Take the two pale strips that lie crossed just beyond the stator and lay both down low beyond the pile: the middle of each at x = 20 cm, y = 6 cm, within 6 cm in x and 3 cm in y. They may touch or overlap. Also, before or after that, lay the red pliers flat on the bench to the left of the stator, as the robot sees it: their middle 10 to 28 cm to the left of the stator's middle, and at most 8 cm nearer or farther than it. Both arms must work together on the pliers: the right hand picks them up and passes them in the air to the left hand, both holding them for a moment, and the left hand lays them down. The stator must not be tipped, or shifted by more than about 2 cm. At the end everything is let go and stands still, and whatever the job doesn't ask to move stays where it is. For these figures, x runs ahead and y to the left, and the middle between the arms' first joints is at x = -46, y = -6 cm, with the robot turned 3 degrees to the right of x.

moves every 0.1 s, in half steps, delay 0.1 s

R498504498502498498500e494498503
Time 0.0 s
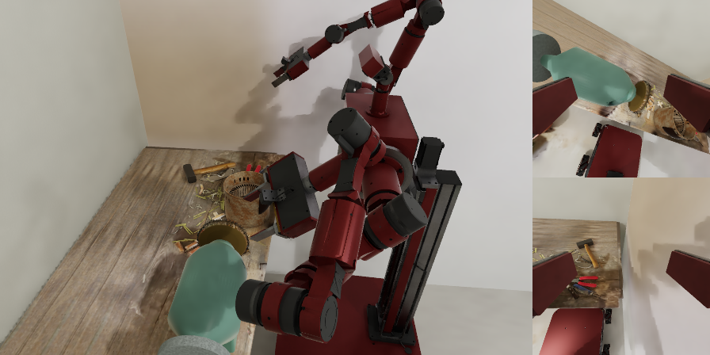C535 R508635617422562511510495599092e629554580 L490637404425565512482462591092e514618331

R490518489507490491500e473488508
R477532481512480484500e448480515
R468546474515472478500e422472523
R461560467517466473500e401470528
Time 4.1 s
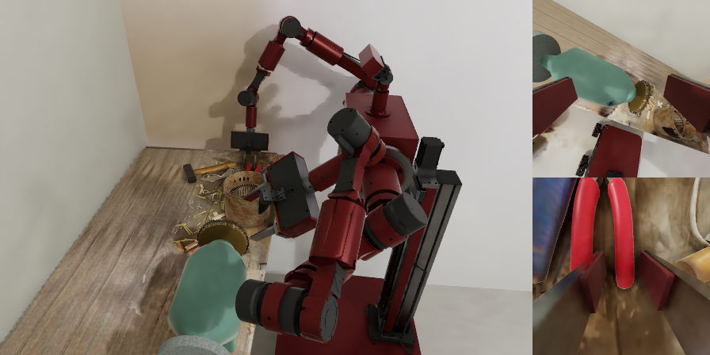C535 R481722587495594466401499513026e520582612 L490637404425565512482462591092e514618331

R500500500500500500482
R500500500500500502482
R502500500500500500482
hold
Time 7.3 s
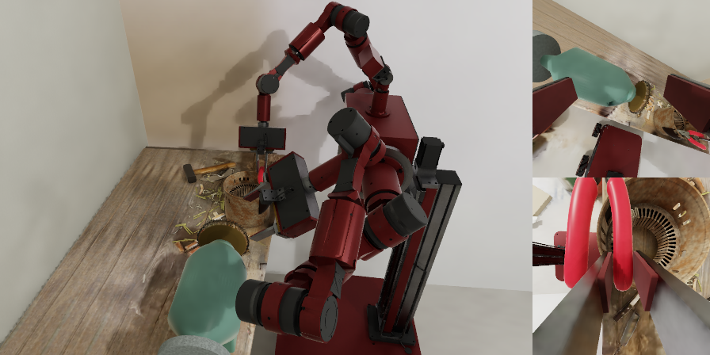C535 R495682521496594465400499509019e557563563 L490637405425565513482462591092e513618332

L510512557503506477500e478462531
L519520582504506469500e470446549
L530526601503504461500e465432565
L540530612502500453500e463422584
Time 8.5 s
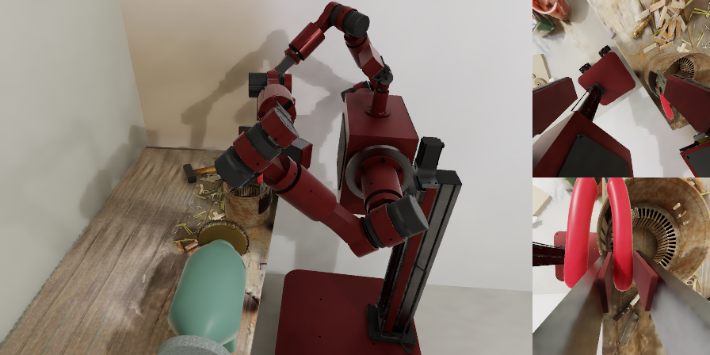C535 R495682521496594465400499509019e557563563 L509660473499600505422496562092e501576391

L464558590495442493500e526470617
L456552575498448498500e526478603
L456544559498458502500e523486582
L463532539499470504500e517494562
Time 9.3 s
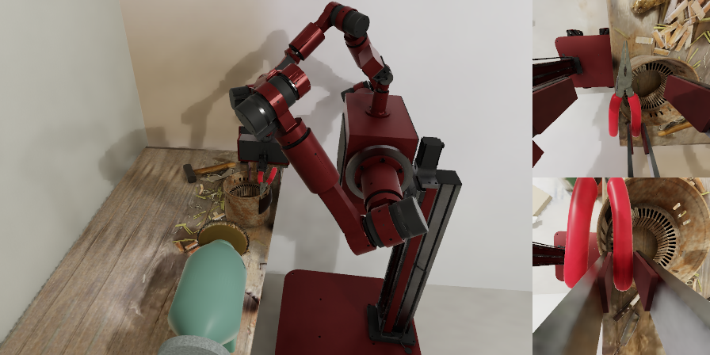C535 R495682521496594465400499509019e557563563 L498675496500600504401500514092e508569422

hold
hold
L496514501498502500463
L492530501496504501463
L492536501498502500469
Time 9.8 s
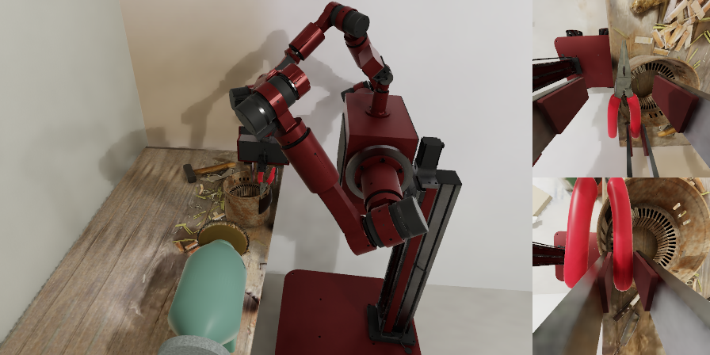C535 R495682521496594465400499509019e557563563 L497676496500600503401500514063e508569423

L494534501498502500478
L498530500498502498494
L500526500
L500514500500500500462
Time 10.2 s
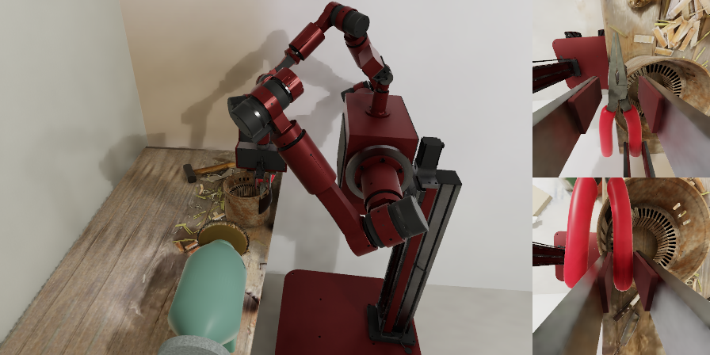C535 R495682521496594465400499509019e557563563 L496684496501600502401500515038e505572426

L500502500500500500463
L500500500500500500482
L500500500500500500483
L500500500500502500483
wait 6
R500502500500500500516
R500500500500500500516
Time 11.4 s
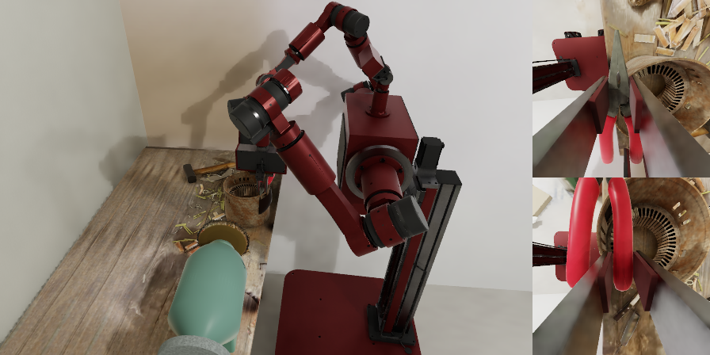C535 R495682521496594465400499509024e557563563 L496684496500600502401500516018e505573426

R502500500500500500506
hold
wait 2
R501482520 L498500474
R503464538 L499500448500498500490
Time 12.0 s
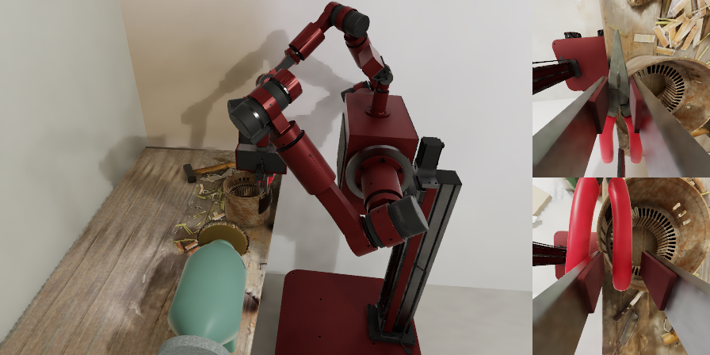C535 R496681522496594465400499508036e558561565 L496685494501600501401501517018e505572423

R510462573 L494498416500496500490
R516464603 L491498390500494502490
R520476614 L489502380498494502490
R522488618 L492506382
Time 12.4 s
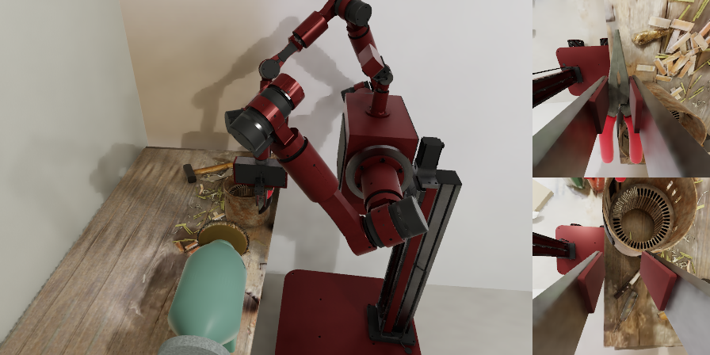C535 R499675542496594466400499508036e562556577 L495685472500600500401500513018e504571408

R522490618 L490546411500496500490
R522490616 L487584435
R519494590 L489608467
R513496565 L493618493
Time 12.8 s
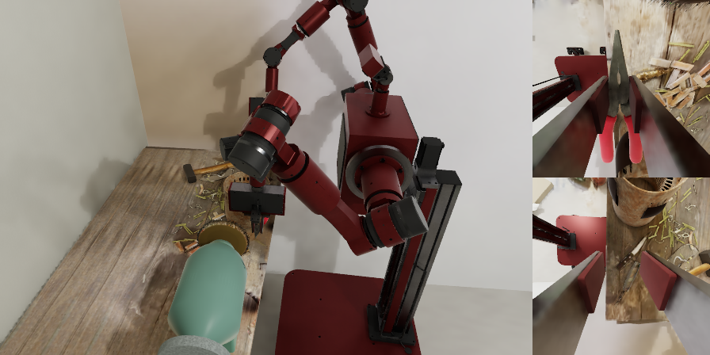C535 R503673564496594466400499508036e564551591 L492697458499600500401499511018e501574398

R507498533 L496608501
R501500508 L496592501
L498562500
L502538498
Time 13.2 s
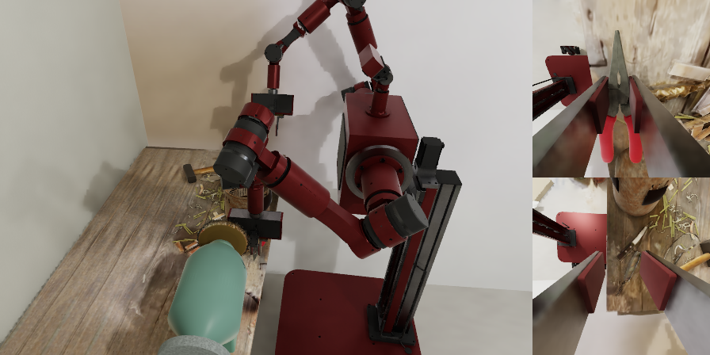C535 R504673570496594466400499509035e565550596 L491719457500600500401500511018e492583407

L502516500
hold
hold
hold
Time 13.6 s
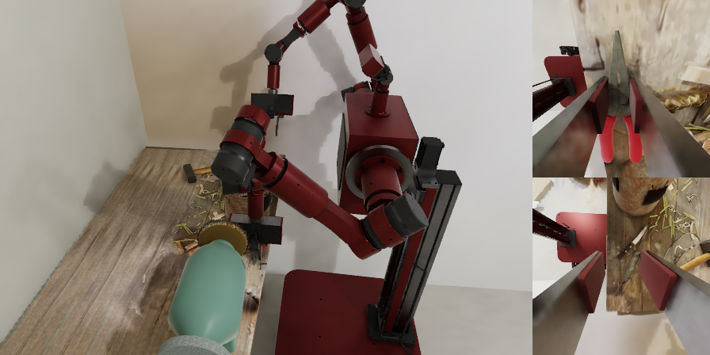C535 R504673570496594466400499509035e565550596 L491722457500600500401500512018e490585410

L498500500500500500514
L500500500500500500514
L501480504
L499460508
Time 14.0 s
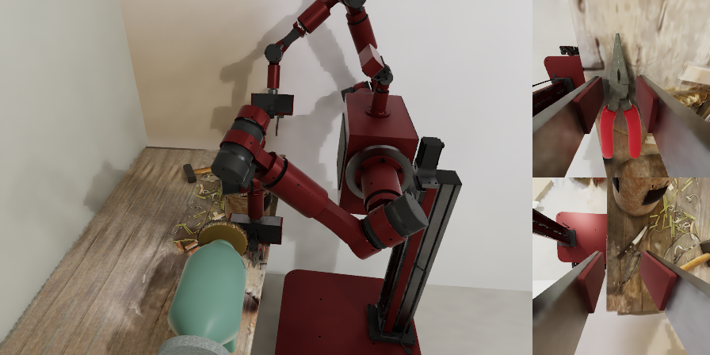C535 R504673570496594466400499509035e565550596 L492721457500600500401500511033e491585408

L483432527504516499500
L468408543510532499500
L441424553514538496509
L415446558514544496509
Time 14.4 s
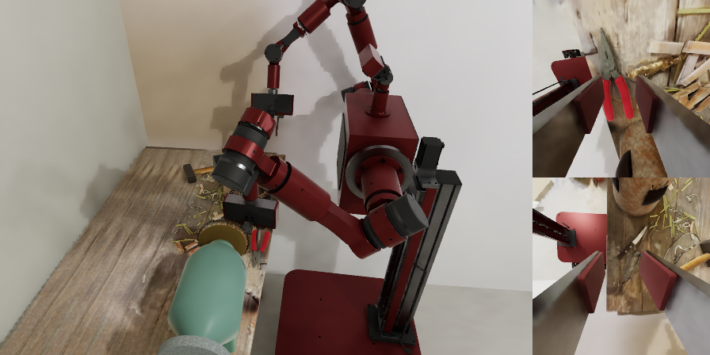C535 R504673570496594466400499509035e565550596 L486706464501600504404500529036e491584401

L410474563511546494508
L407492569511544492506
L423506583511544488507
L437512598511548488506
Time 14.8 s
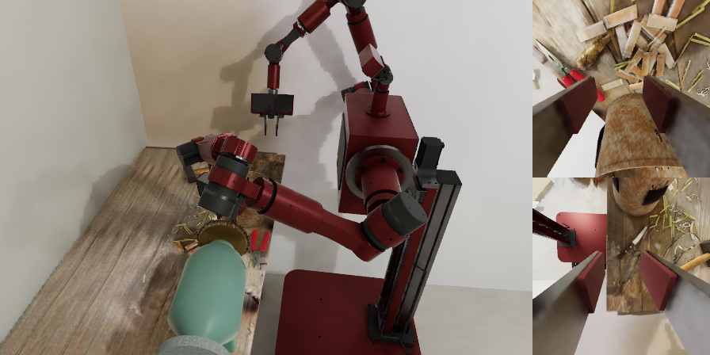C535 R504673570496594466400499509035e565550596 L465700479508599512420499560050e483598402

L456520607509546489507
L469526613509544489506
L485546593505534491500
L496564571503524492500
